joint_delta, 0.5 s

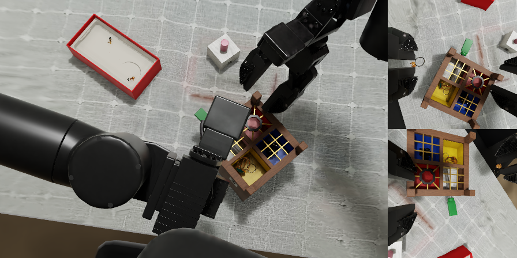R joints -82 -23 108 -59 -25 -21 70, 436 -43 119, -37 34 -86, 68 74 0, 41. L joints 105 140 75 -137 133 3 83, 259 39 157, 24 -5 -97, -27 -96 -1, 13. Camera 154 39 867, 26 4 -97, 14 -99 0

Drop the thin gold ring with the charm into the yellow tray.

R500500500500500500500501 L461682466646549433466495
